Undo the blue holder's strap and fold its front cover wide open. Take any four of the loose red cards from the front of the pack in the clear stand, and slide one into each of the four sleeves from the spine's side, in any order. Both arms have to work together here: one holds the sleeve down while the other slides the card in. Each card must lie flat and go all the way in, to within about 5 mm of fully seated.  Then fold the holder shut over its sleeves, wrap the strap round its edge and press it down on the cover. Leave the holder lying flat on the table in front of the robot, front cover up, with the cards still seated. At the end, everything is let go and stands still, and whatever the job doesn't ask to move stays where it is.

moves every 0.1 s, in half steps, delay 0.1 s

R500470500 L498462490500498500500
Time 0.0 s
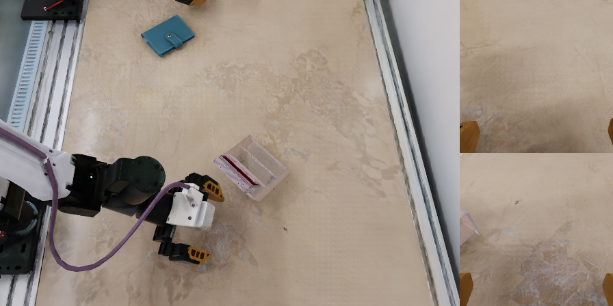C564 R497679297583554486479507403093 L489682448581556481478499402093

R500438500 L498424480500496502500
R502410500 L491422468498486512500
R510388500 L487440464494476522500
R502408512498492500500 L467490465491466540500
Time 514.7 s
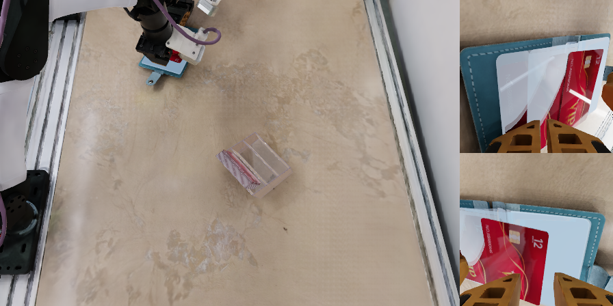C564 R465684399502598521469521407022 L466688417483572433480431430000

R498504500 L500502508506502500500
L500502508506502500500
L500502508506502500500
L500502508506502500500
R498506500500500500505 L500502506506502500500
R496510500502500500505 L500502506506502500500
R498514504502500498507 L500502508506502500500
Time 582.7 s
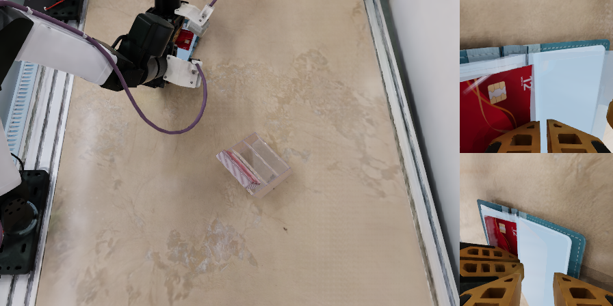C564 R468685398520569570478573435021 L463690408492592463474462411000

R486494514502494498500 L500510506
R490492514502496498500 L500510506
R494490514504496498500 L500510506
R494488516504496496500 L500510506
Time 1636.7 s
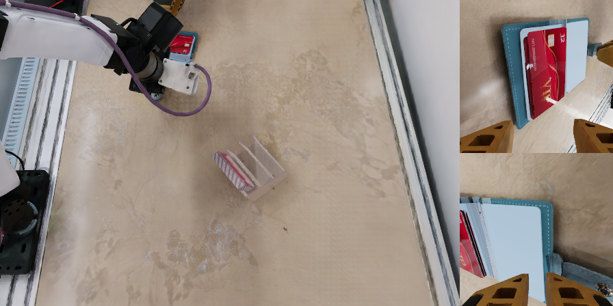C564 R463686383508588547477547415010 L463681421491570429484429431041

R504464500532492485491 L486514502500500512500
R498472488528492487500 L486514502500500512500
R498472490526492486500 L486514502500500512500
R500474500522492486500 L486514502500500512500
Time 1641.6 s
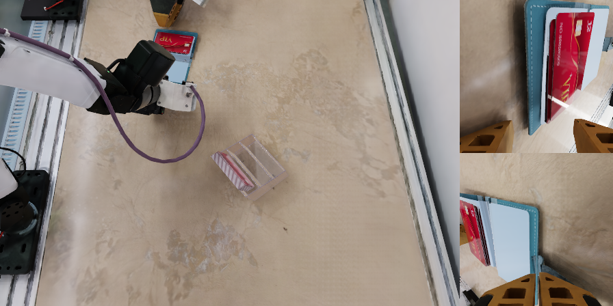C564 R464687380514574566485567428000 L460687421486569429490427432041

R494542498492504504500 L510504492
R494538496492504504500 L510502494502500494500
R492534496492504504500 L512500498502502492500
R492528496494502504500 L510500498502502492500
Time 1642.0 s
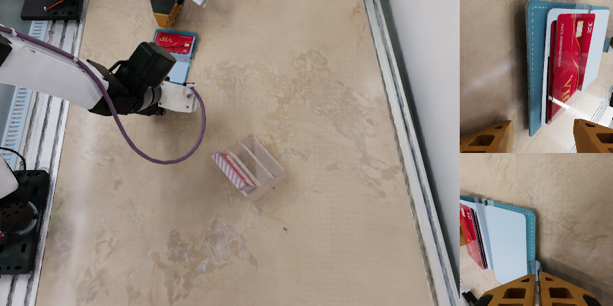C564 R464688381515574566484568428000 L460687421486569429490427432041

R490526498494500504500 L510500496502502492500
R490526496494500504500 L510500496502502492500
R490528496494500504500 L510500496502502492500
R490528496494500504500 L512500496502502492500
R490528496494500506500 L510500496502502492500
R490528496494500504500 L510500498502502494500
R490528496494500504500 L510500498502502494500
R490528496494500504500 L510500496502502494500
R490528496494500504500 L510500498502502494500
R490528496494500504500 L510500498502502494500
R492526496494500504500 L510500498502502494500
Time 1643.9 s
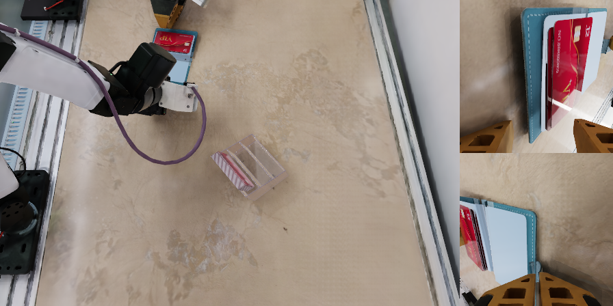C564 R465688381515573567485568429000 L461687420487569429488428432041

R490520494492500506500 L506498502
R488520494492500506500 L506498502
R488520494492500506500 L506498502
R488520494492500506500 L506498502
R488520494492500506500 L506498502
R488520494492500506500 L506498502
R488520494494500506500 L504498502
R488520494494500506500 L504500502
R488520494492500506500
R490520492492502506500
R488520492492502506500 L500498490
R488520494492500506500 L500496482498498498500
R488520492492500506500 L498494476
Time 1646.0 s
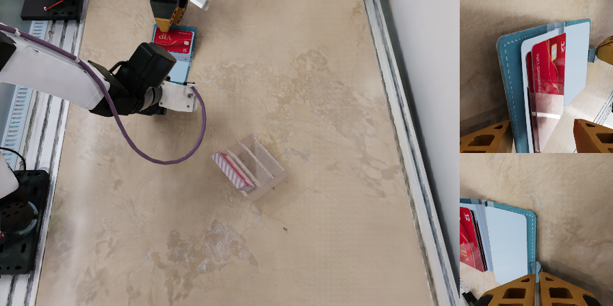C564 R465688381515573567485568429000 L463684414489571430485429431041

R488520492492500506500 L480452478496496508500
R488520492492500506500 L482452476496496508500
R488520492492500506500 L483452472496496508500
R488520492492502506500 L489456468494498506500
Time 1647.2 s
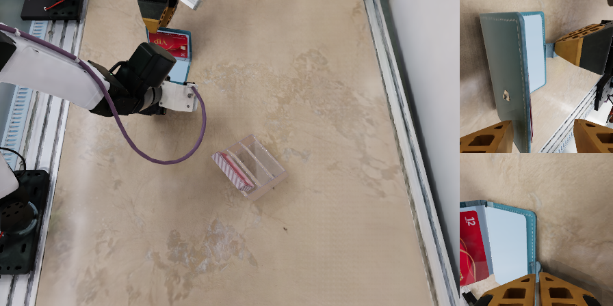C564 R465688381515573567485568429000 L458673404487571431487429430041

R488520492494502506500 L508486490498496494500
R490520492494502506500 L510488496498496494500
R490520492492500506500 L504490498498498498500
R488520492492500506500 L498492498
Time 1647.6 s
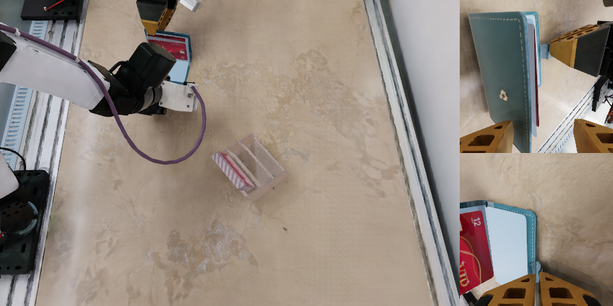C564 R465688381515573567485568429000 L458673402487571431488429430041

R488520492492500506500 L498492498
R490520492492502506500 L500492498
R490520492492502506500 L500492498
R490520492492502506500 L500492498
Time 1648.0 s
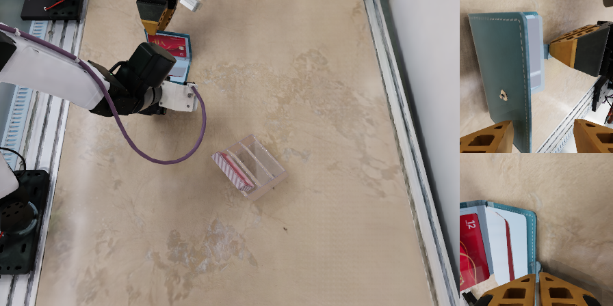C564 R465688381515573567485568429000 L458673402487571431488429430041

R490520492492500506500 L500492498
R488520492492500506500 L500492498
R490520492492500506500 L500492498
R490520492492502506500 L498496500
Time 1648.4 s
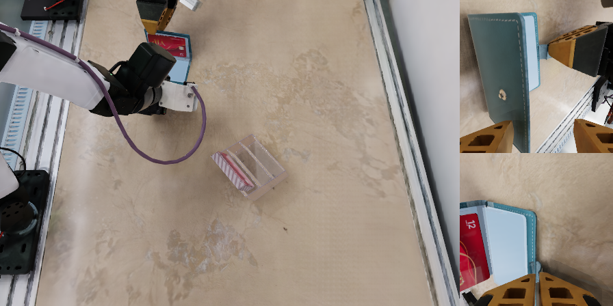C564 R465688381515573567485568429000 L458672402488571430488429430041

R490520492492502506500
R490520492492502506500
R490520492492500506500
R490520492492500506500 L496504492
R490520492492502506500 L494504484
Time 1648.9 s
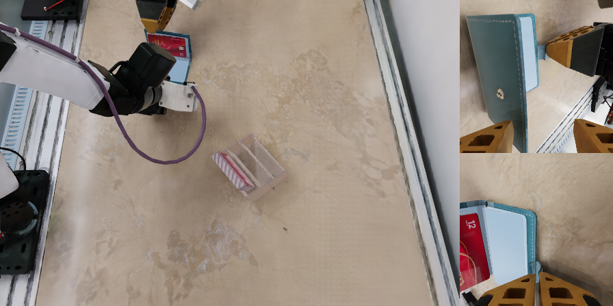C564 R465688381515573567485568429000 L458672402488571430487429431041

R488520492492502508500 L492506478
R490520492492502506500 L490508478
R490520492492500506500 L490514478
R488520492492500506500 L492518480502496502500
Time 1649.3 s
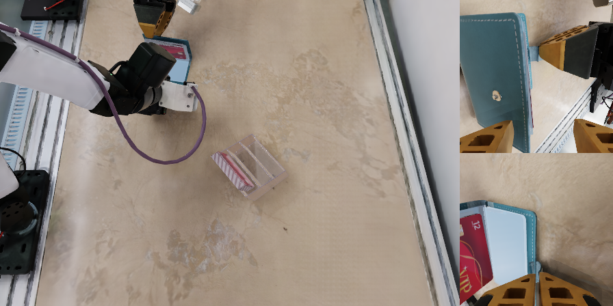C564 R465688381515573567485568429000 L458672398488570430486429431041

R488520492492500506500 L494522480
R490520492492502506500 L496524480
R490520492492502508500 L498526482
R490520492492502508500 L498526484
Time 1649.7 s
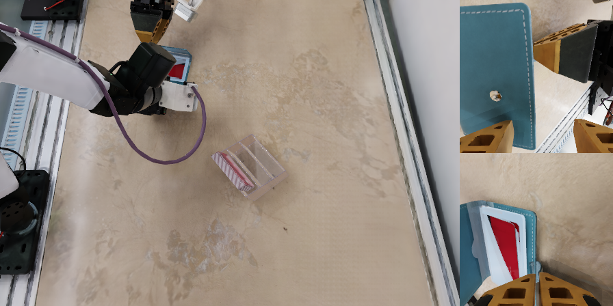C564 R465688381515573567485568429000 L456673394488570429487428431041

R488520492492500506500 L502524490
R490520492492500506500 L502528494
R490520492492500506500 L500530494504498502500
R488520492492502508500 L498534494506498504500
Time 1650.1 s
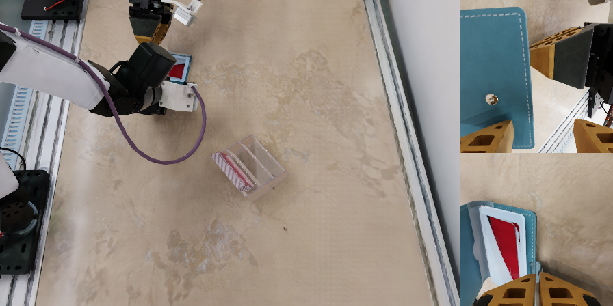C564 R465688381515573567485568429000 L456673392489569429486428432041

R488520492492502508500 L498534498506498504500
R490520492492502506500 L498532502506498506500
R490520492492500506500 L498526504504498506500
R490520492492500506500 L496522504504500504500
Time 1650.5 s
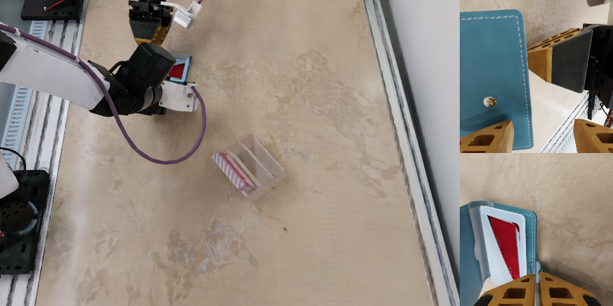C564 R465688381515573567485568429000 L456674390489569429486428432041

R488520492492500506500 L496522504
R488520492492502508500 L496522504
R490520492492502508500 L496522504
R490520492492500506500 L496522504
R488520492492500506500 L496520504
R488520492492500506500 L498518504
R490520492492502508500 L500510504
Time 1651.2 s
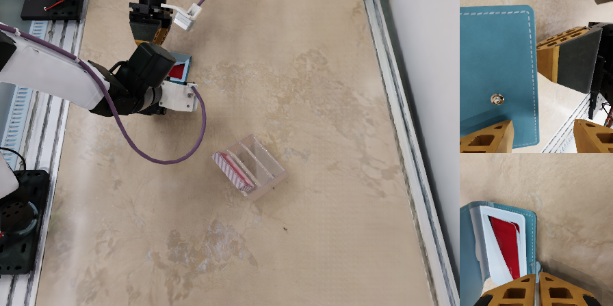C564 R465688381515573567485568429000 L456676391488570429487428431041

R488520492492502508500 L500506502
R490520492492502506500 L500504502
R488520492492500506500 L502504502
R488520492492500506500 L502504502
R490520492492500506500 L502504502
R490520492492502508500 L502504502
R488520492492502508500 L500504502
R490520492492502506500 L500504502
R490520492492500506500
R488520492492500506500
R490520492492502506500
R490520492492502508500
R488520492492502508500 L500514498
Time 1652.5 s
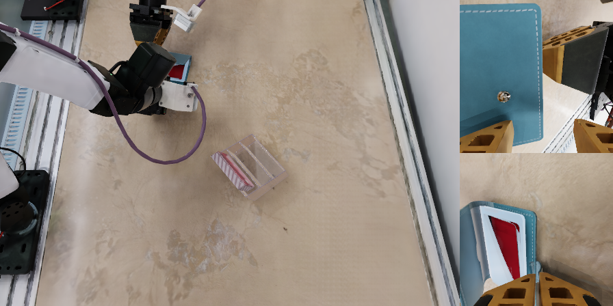C564 R465688381515573567485568429000 L456676391488570430488429431041

R488520492492500506500 L498526496502498500500
R488520492492500506500 L498530498502498500490
R490520492492500506500 L500526498502498500490
R490520492492502508500 L504518500500498500488
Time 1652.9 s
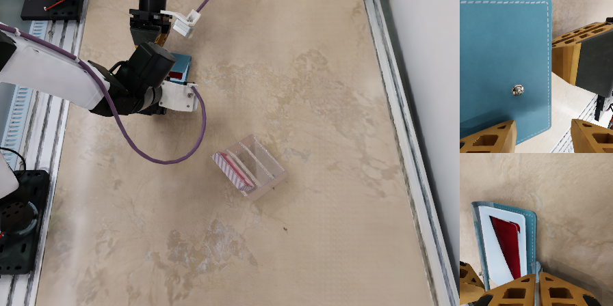C564 R465688381515573567485568429000 L455680391487571431488429430034

R490520492492502508500 L506514502496500498493
R490520492492502506500 L504514504496500498488
R490520492492500506500 L502514506494500500491
R490520492492500506500 L504512506494502500488
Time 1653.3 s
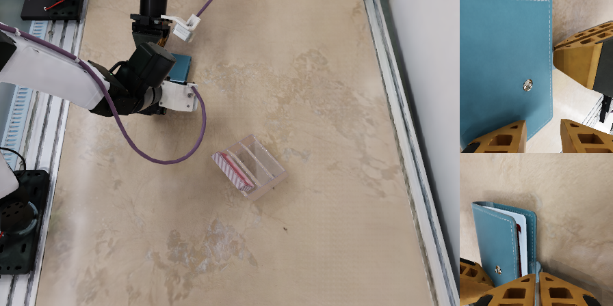C564 R465688381515573567485568429000 L454684391487571431487430430019

R488520492492502506500 L506512510494500500492
R488520492492502508500 L506506508494500500500
R490520492492502508500 L504506508494500500494
R490520492492500506500 L504512512496498500494
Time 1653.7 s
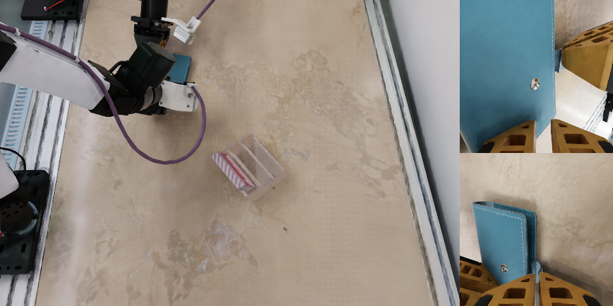C564 R465688381515573567486569429000 L454686392487570430486429431003

R490520492492500506500 L504510510
R488520492492500506500 L506514510
R490520492492502508500 L506520512
R490520492492502508500 L504520512
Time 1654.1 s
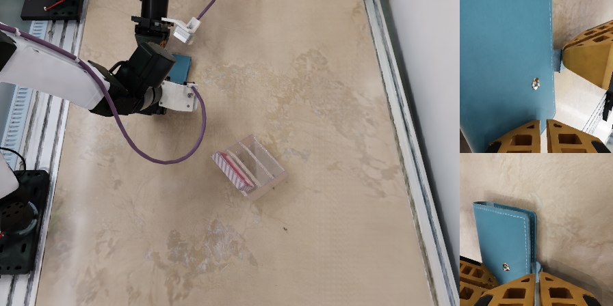C564 R465688381515573567486569429000 L454686392487569428485427433000

R488520492492502508500 L504520512
R490520492492500506500 L506520512506496502500
R490520492492500506500 L506518514508496502500
R490520492492502506500 L506518514508496502500
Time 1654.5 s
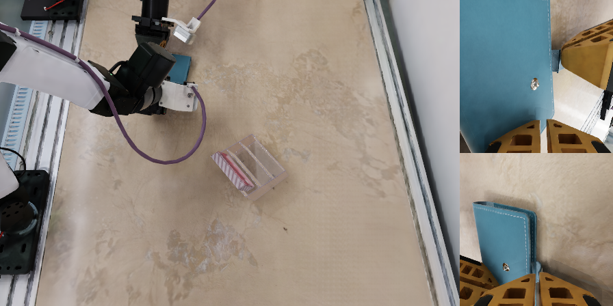C564 R465688381515573567486569429000 L454686392487567427485426434000

R488520492492502508500 L506518514508496502500
R488520492492502508500 L506518514508496502500
R490520492492500506500 L506518514508496502500
R488520492492500506500 L506518514508496502500
R490520492492502506500 L506518514508496502500
R490520492492502508500 L506518514508496502500
R490520492492502508500 L506518514508496502500
R488506490492500506500 L506518514508496502500
R490490490494500506500 L506518514508496502500
R488478488494500508500 L506518514508496502500
R488466486494498506500 L506518514508496502500
R487458470502498502514 L506518514508496502500
R491450460508500496506 L506518514508496502500
R497452466512498494500 L506518514508496502500
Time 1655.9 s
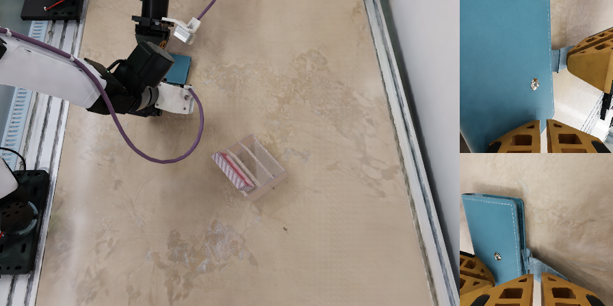C564 R462688379512576564483565426006 L454686392487567427485426434000

R497464466512498494516 L506518514508496502500
R497472470514496494522 L506518514508496502500
R495476470514496494511 L506518514508496502500
R502468480516496490500 L506518514508496502500
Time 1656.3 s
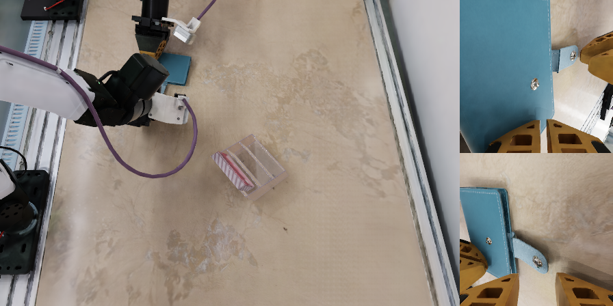C564 R459687372512575565481566427024 L454686392487567427485426434000

R510466496516496488500 L506518514508496502500
R514470506514496488500 L506518514508496502500
R514474508512496488500 L506518514508496502500
R514480506512496490500 L506518514508496502500
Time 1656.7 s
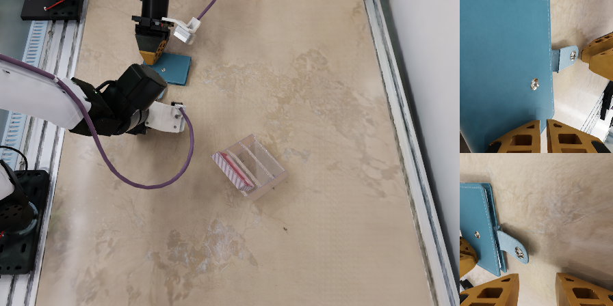C564 R458688370511574566481567428024 L454686392487567427485426434000

R512486504510496492500 L506518514508496502500
R512486504510498492500 L506518514508496502500
R512484504510498492500 L506518514508496502500
R514482502508500494500 L506518514508496502500
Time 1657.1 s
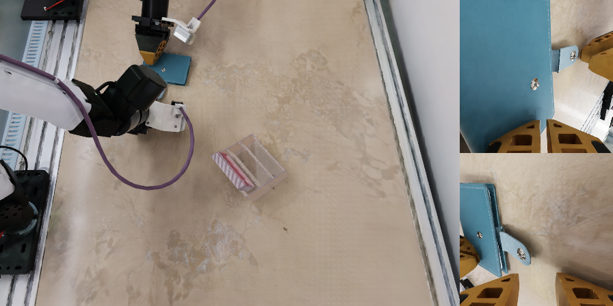C564 R458688370512573567482568429024 L454686392487567427485426434000

R516478502506500494500 L506518514508496502500
R516478504506500494500 L506518514508496502500
R516478504506500494500 L506518514508496502500
R516478502506500494500 L506518514508496502500
R516478502506500494500 L506518514508496502500
R516478504506500494500 L506518514508496502500
R516478504506500494500 L506518514508496502500
R516478502506500494500 L506518514508496502500
R516478504506500494500 L506518514508496502500
R516478504506500494500 L506518514508496502500
R516478504506500494500 L506518514508496502500
R516478504506500494500 L506518514508496502500
R516478502506500494500 L506518514508496502500
R514478504506500494500 L506518514508496502500
R512478504506500494500 L506518514508496502500
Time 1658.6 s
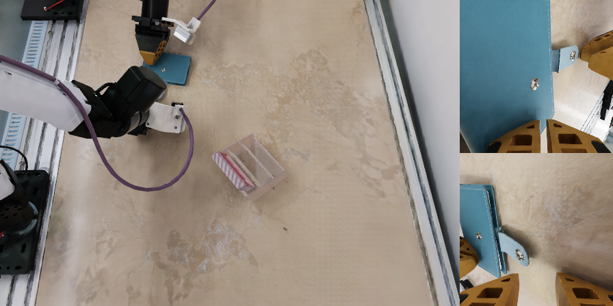C564 R459688369513573567482568429024 L454686392487567427485426434000

R510480506506498494500 L506518514508496502500
R510478506506498494500 L506518514508496502500
R510478506506498494500 L506518514508496502500
R510478506506498494500 L506518514508496502500
R510480506506498494500 L506518514508496502500
R510480506506498494500 L506518514508496502500
R510480508506498494500 L506518514508496502500
R508480508506498494500 L506518514508496502500
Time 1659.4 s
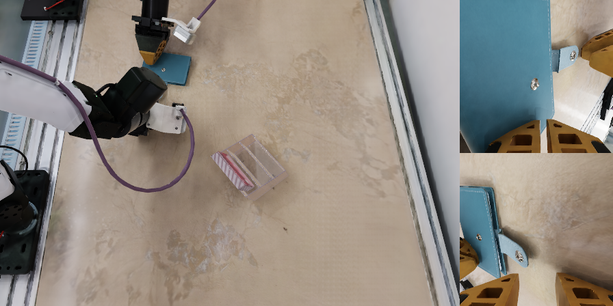C564 R459688369513573567482568429024 L454686392487567427485426434000

R510480508506500494500 L506518514508496502500
R510480508506500494500 L506518514508496502500
R510480508506500494500 L506518514508496502500
R510490510506500496500 L506518514508496502500
R512498512504502496500 L506518514508496502500
R510500512504502496500 L506518514508496502500
R512500514 L506518514508496502500
R512502516502502498500 L506518514508496502500
R514502520 L506518514508496502500
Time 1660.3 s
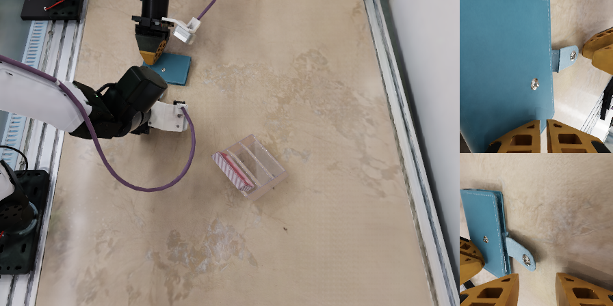C564 R460687370514572568484570430024 L454686392487567427485426434000

R516498522504502496500 L506518514508496502500
R514496520 L506518514508496502500
R510498514 L506518514508496502500
R504502510500502500500 L506518514508496502500
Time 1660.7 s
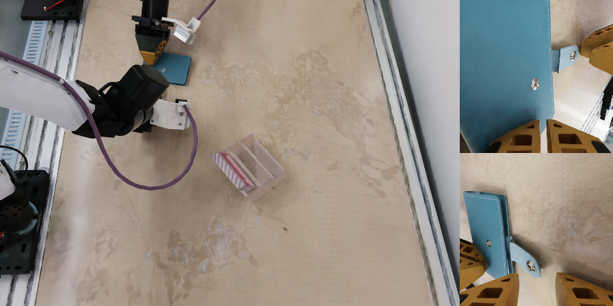C564 R461687371515571569485571431024 L454686392487567427485426434000

R498504506500500504500 L506518514508496502500
R498504504 L506518514508496502500
R500504504 L506518514508496502500
R500502504 L506518514508496502500
R500504504 L506518514508496502500
R500502504 L506518514508496502500
R500502504 L506518514508496502500
R500502504 L506518514508496502500
R500502504 L506518514508496502500
R500502504 L506518514508496502500
L506518514508496502500
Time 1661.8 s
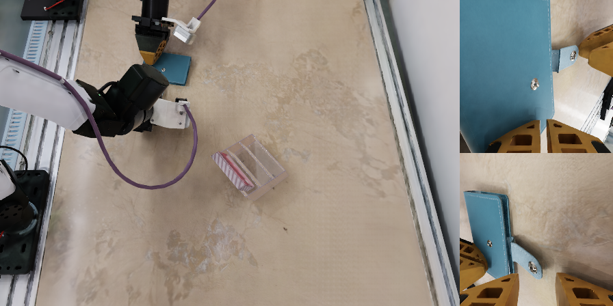C564 R461687372515571569485571431024 L454686392487567427485426434000

L506518514508496502500
L506518514508496502500
L506518514508496502500
L506518514508496502500
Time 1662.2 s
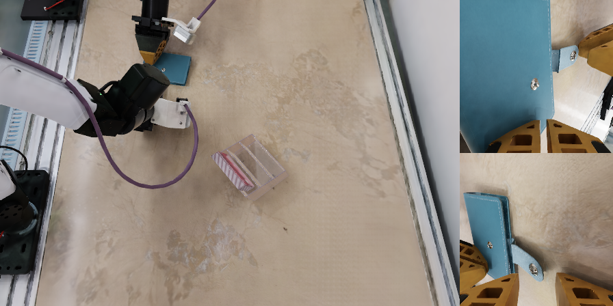C564 R461688372515571569484571431024 L454686392487567427485426434000

L506518514508496502500
L506518514508496502500
R504502506500502498500 L506518514508496502500
R510502514 L506518514508496502500
R512500520 L506518514508496502500
R516496524500504494500 L506518514508496502500
R514488518500504496500 L506518514508496502500
R512482512498506496500 L506518514508496502500
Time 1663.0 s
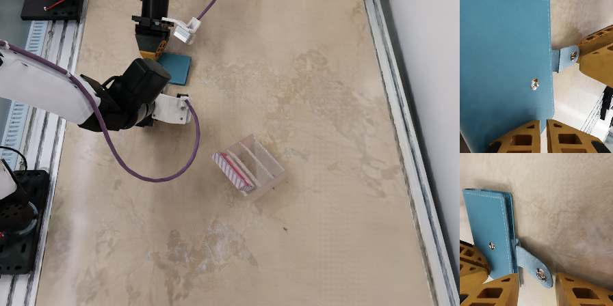C564 R461688376512571569484570431024 L454686392487567427485426434000

R514476508498506496500 L506518514508496502500
R512476506496506496500 L506518514508496502500
R510474506496506496500 L506518514508496502500
R512470508496506496500 L506518514508496502500
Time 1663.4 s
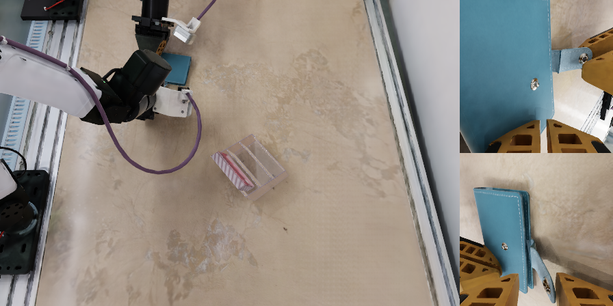C564 R461686379512571570483571431024 L454686392487567427485426434000

R512466510496506494500 L506518514508496502500
R514464512496506494500 L506518514508496502500
R514472512494506494500 L506518514508496502500
R514478512492506496500 L506518514508496502500
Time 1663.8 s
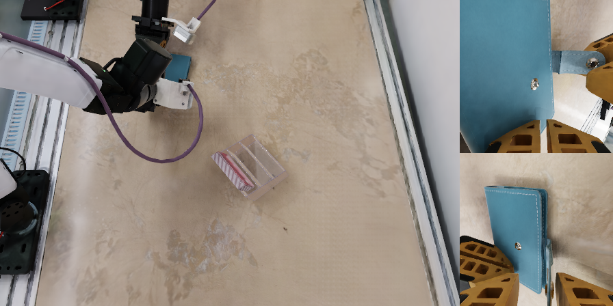C564 R462684382511572569483570430024 L454686392487567427485426434000

R514484514490506496500 L506518514508496502500
R514488514488506496500 L506518514508496502500
R514498512486506498500 L506518514508496502500
R514510508484506500500 L506518514508496502500
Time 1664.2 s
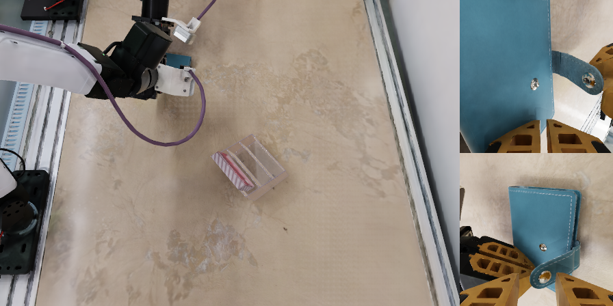C564 R463679386511572568484569430024 L454686392487567427485426434000

R514516506488508500500 L506518514508496502500
R514516502490508496500 L506518514508496502500
R516514502494508494500 L506518514508496502500
R516518502494506494500 L506518514508496502500
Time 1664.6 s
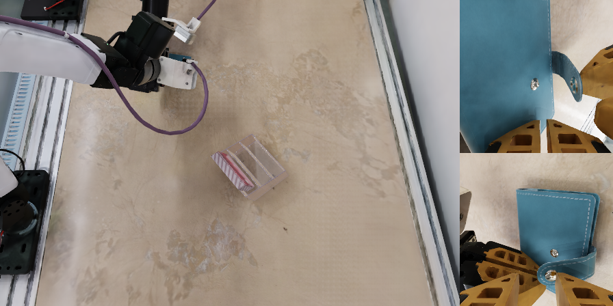C564 R463679389511574567483567428024 L454686392487567427485426434000

R516520504494506494500 L506518514508496502500
R516518502494506494500 L506518514508496502500
R516516498494506494500 L506518514508496502500
R514514496496506494500 L506518514508496502500
